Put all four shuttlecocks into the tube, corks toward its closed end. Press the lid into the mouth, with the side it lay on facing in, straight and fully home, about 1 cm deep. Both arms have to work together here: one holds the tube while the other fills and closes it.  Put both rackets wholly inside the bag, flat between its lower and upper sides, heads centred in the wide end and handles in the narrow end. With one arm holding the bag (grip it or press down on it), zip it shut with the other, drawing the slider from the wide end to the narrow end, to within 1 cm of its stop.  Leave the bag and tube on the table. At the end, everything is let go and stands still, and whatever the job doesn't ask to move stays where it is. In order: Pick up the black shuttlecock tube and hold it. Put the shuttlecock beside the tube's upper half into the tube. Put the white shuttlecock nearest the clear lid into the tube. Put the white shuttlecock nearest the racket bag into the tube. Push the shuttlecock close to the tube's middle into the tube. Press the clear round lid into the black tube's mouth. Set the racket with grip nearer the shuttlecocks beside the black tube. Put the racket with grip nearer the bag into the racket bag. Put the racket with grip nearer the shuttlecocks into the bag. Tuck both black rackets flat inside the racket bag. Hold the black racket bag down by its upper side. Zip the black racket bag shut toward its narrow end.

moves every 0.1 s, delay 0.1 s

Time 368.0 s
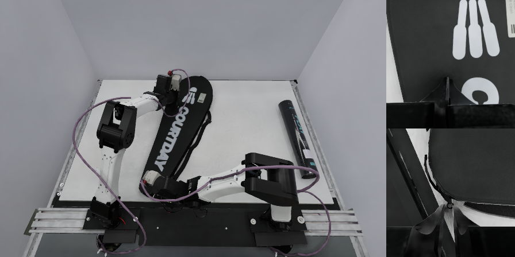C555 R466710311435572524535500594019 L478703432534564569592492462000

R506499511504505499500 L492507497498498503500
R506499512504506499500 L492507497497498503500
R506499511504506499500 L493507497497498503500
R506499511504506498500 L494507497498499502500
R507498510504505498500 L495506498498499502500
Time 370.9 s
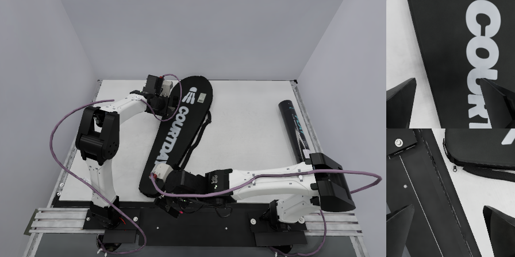C555 R479681306434571526536500593086 L466696409526579555594493466086

R502505504 L503435520520502494500
R500504502 L504435522520502493500
R499504500 L504435522520502493500
R499504500 L505435523521502493500
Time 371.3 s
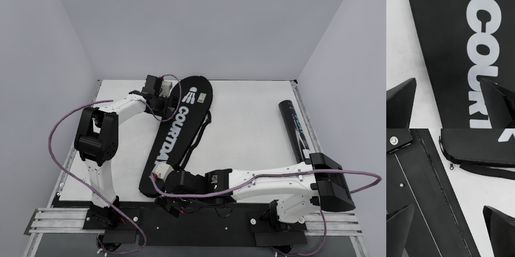C555 R480682306435571527537499593086 L466696408526580555594493466086

R499502500 L505435523521502493500
L506435523521502493500
L506438522520502493500
L507448520517501494500
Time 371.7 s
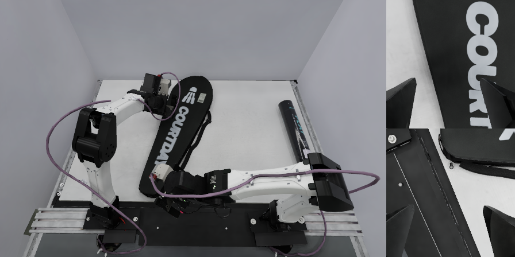C555 R480683306436572527537498593086 L465690410528575559593493465086

L506462517513501495500
L506477513509501497500
L503490508505500498500
L501497503
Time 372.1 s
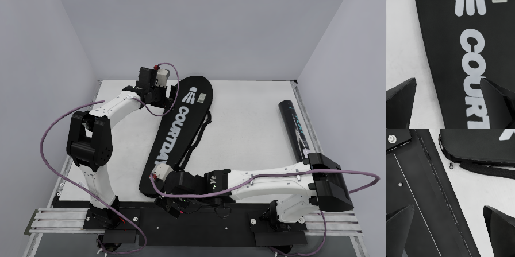C555 R480683306436572527537498593086 L467680414532567567593493463086

hold
hold
L499502499
hold
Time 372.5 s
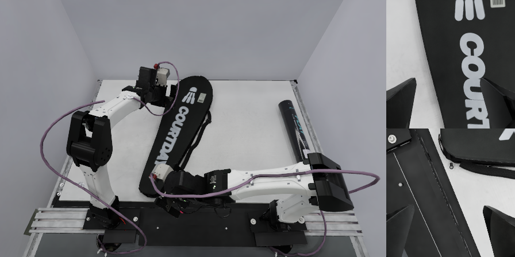C555 R480683306436572527537498593086 L467680414532566568593493463086

hold
hold
hold
hold
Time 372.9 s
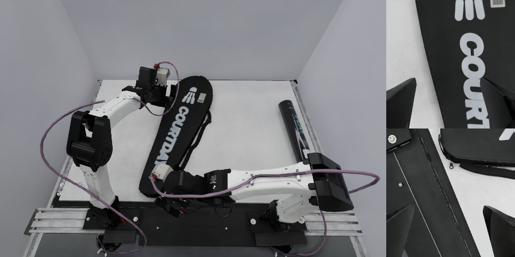C555 R480683306436572527537498593086 L467680414532566568593493463086

L499502499
hold
hold
hold
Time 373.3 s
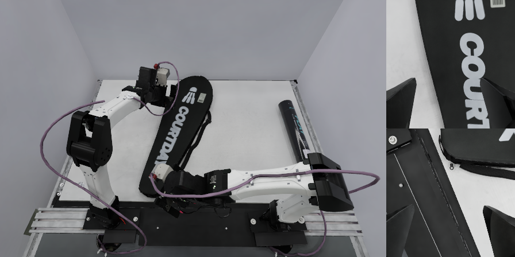C555 R480682306436572527537499593086 L467680414532566568593493463086

hold
hold
hold
hold
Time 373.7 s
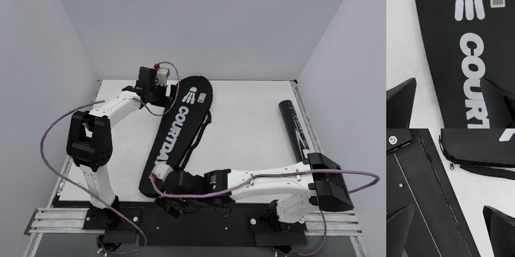C555 R480682306436572527537499593086 L467680414532566568593493463086

done
